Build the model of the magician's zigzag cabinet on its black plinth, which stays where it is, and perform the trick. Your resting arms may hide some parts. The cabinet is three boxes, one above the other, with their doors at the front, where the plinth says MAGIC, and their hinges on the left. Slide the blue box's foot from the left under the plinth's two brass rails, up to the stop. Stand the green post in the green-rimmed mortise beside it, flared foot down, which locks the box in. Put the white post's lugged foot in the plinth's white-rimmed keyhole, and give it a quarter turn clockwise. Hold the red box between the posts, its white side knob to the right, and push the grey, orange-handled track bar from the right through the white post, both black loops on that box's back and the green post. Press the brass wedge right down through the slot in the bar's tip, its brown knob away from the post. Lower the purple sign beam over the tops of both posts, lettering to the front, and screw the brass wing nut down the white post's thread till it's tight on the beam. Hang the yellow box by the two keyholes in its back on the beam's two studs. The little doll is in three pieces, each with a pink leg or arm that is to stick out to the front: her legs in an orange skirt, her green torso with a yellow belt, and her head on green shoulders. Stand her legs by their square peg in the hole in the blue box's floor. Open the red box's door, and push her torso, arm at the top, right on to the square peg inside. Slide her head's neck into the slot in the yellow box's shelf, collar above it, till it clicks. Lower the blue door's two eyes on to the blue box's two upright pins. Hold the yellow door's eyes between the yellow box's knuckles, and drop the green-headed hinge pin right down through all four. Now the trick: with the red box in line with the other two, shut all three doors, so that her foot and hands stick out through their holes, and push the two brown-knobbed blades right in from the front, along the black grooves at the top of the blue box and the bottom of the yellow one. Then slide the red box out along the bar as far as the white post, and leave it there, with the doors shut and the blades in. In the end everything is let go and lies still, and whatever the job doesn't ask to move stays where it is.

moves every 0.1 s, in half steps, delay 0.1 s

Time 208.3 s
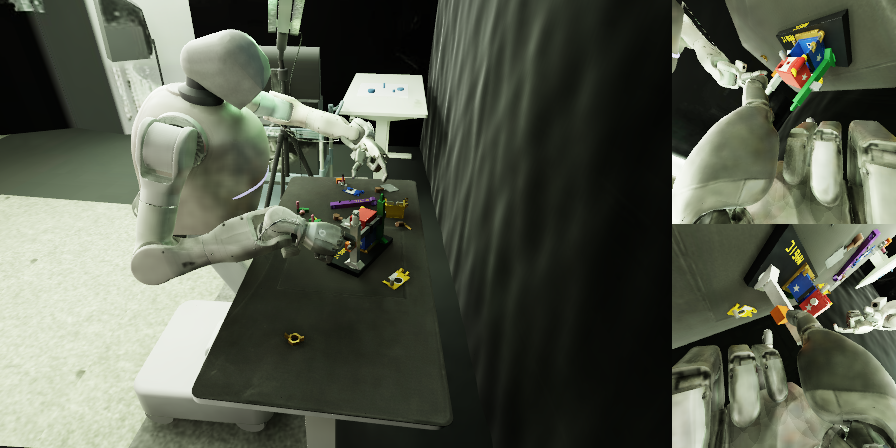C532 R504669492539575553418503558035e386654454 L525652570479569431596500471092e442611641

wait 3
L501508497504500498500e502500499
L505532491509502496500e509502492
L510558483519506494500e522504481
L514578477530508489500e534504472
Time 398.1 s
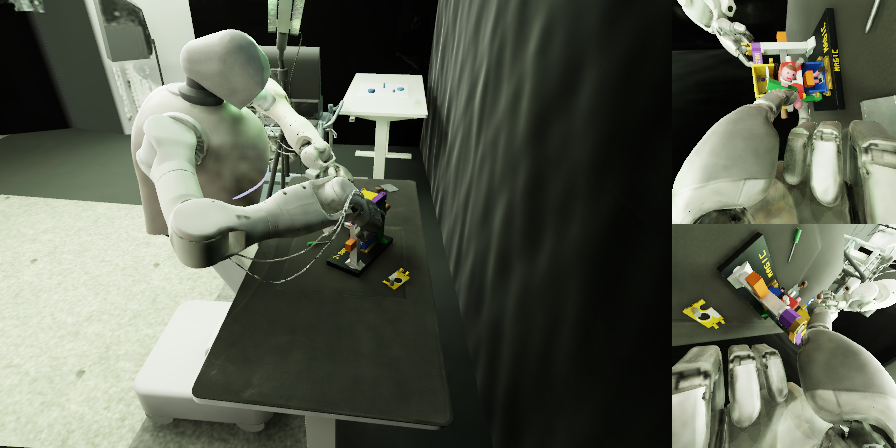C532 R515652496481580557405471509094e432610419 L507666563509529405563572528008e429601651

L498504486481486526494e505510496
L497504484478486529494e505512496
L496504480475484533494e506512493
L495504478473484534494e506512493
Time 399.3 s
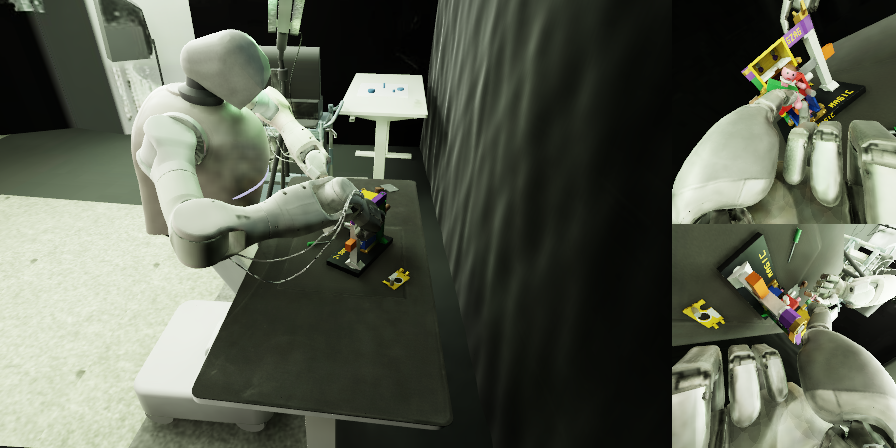C532 R515652496481580557405471509094e432610419 L506667551540486409485596479008e432610646

L500490474466486541494e505514491
L501488478467486539494e505514491
L502488480468486536494e503514492
L502488480469486533494e502514490
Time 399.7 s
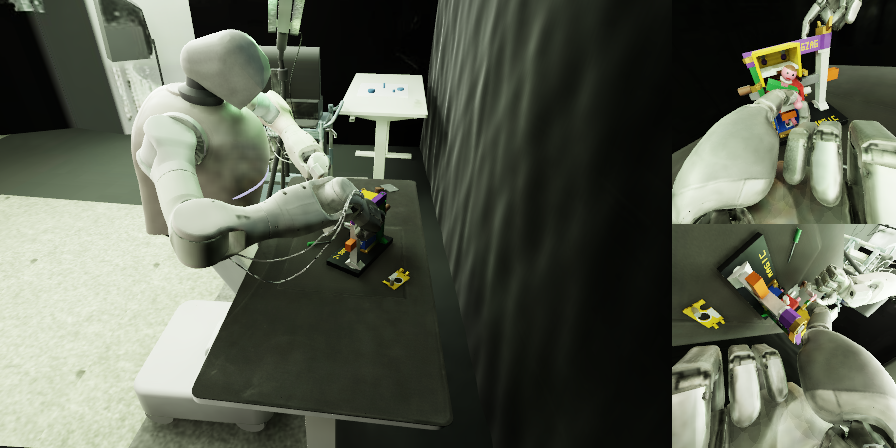C532 R515652496481580557405471509094e432610419 L507666546555479419462579453008e433613644

L505488482470488531494e502514490
L506490484472490530494e503512492
L505490487474490526494e503510492
L505492491479490522494e502508495
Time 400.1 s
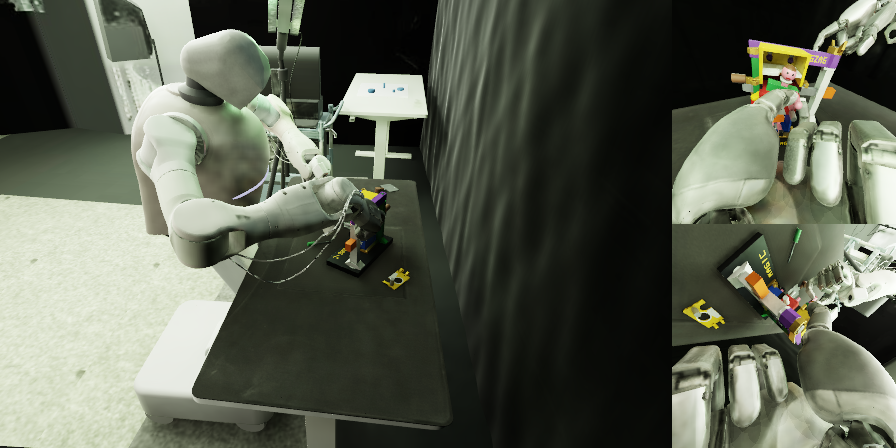C532 R515652496481580557405471509094e432610419 L507664542567476430451556434008e434616642

L506494493482492519494e500508496
L504494494485494515494e500506496
L503496497490496511494e501504497
L504496498493498505494e501502497
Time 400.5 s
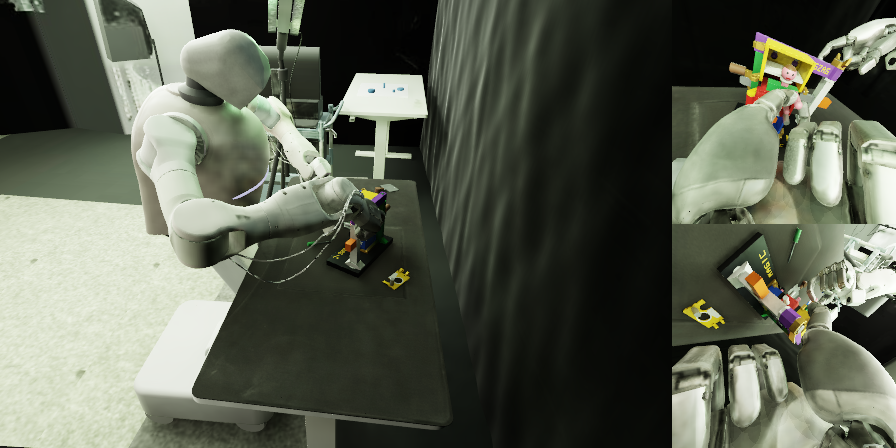C532 R515652496481580557405471509094e432610419 L508663541574477436448541425008e434618641

L502498499e502502499
hold
hold
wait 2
R512468523502492499500e525494513
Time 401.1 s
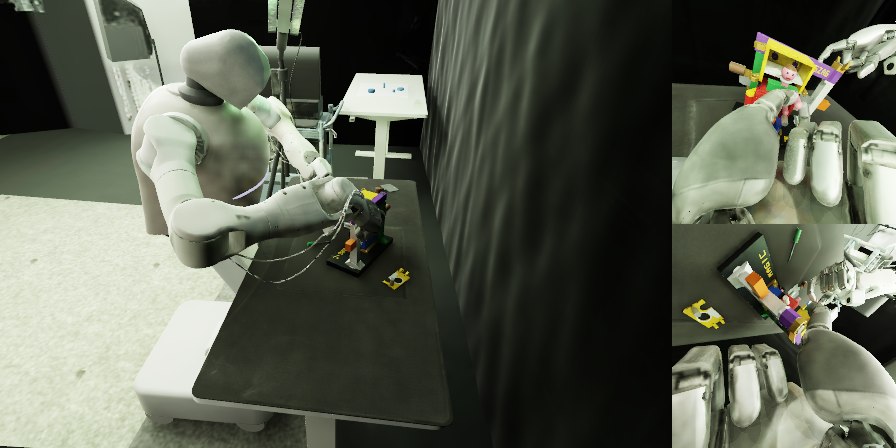C532 R515652496481580557405471509094e434609419 L508663541574477437448539424008e434618641

R531406567504478500500e567478538
R529394577504476500500e574470544
R511448541502488499500e536484523
R501490508
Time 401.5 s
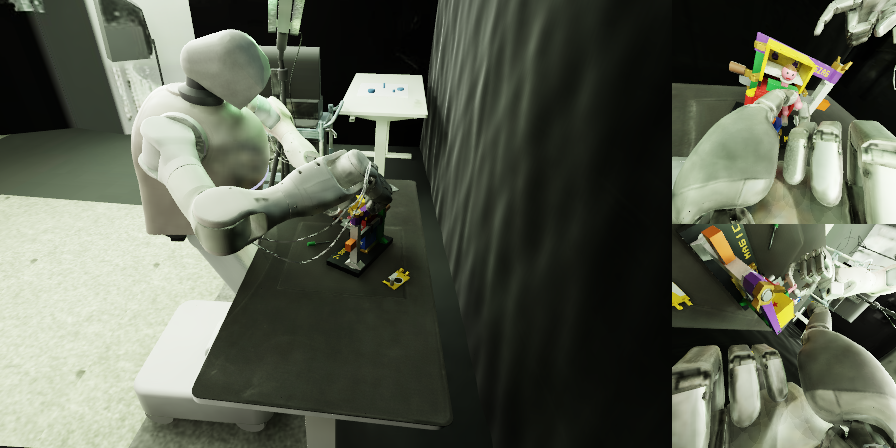C532 R519637507474578557404471497094e443606425 L508663541574477437448538424008e434618641

hold
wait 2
R506516515500494500500e514500511
R518552547498484501500e538502538
R523578567497478499500e553504557
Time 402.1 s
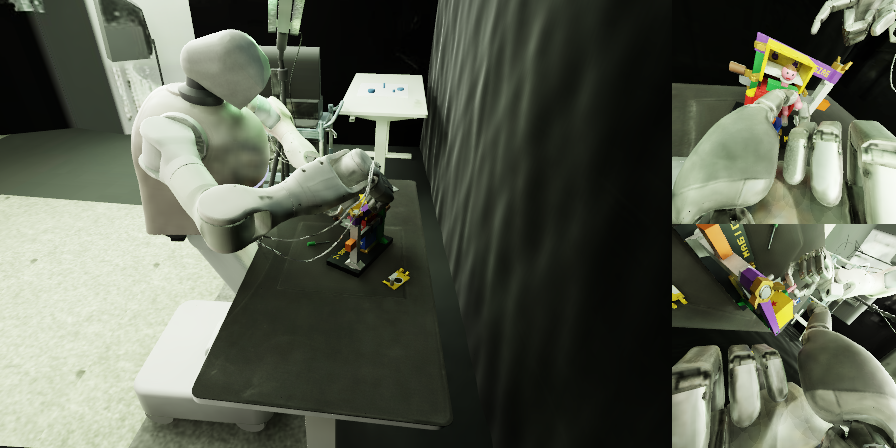C532 R521640510472579555405471493094e445606427 L508663541574477437448538424008e434618641

R513562555497480499500e541502548
R506524524497492499500e518500521
R502502504
hold
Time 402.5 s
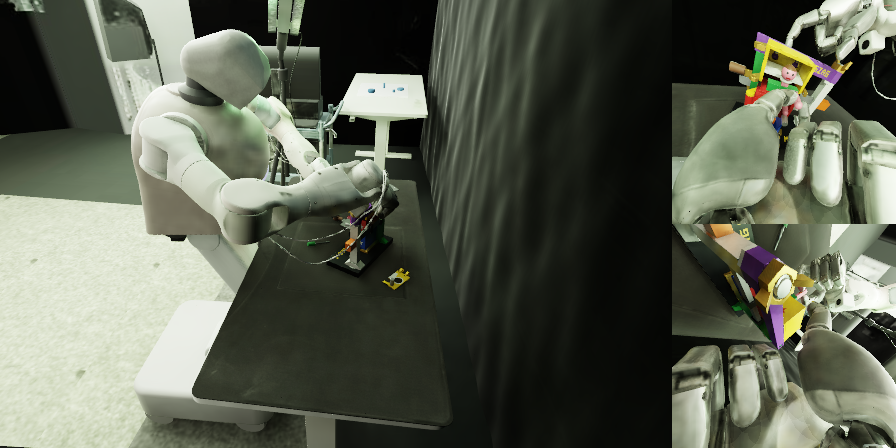C532 R523650518467580550406471484094e452606435 L508663541574477437448538424008e434618641

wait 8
R499502503
R495502504
R495504504
R495504504
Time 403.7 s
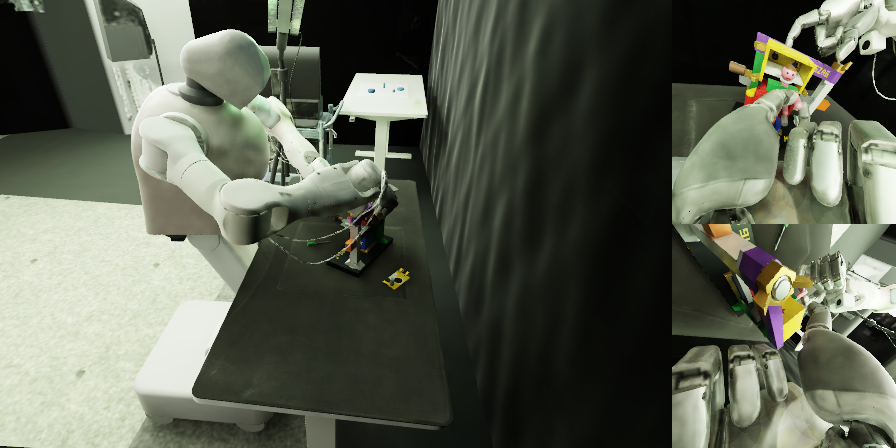C532 R523650518467580550406471484094e452606434 L508663541574477437448538424008e434618641

R495504504
R495504504
R495504504
R493502505
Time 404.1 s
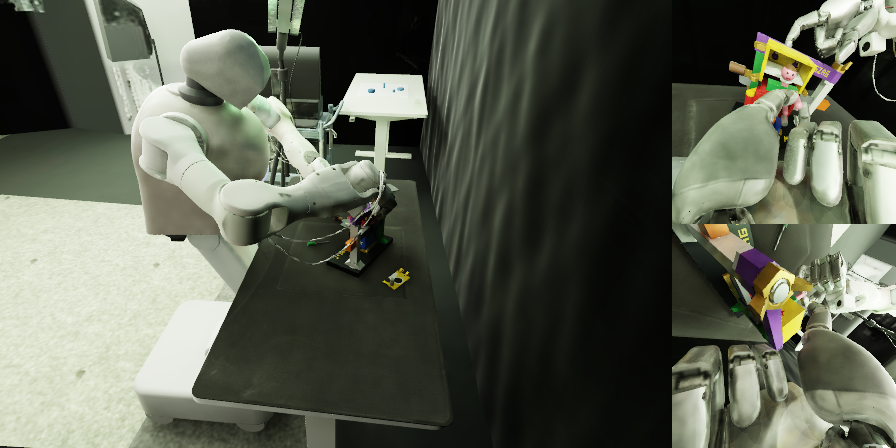C532 R522651519467580550405471484094e452607434 L508663541574477437448538424008e434618641

R493502505
R495502504
R493502505
R493500505
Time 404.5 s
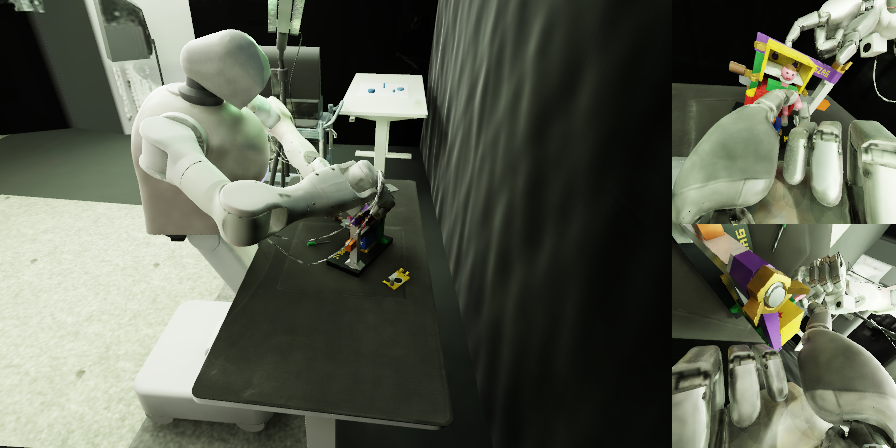C532 R521651520467580550406471484094e452607434 L508663541574477437448538424008e434618641

R495500504
R495502504
R496502502
hold
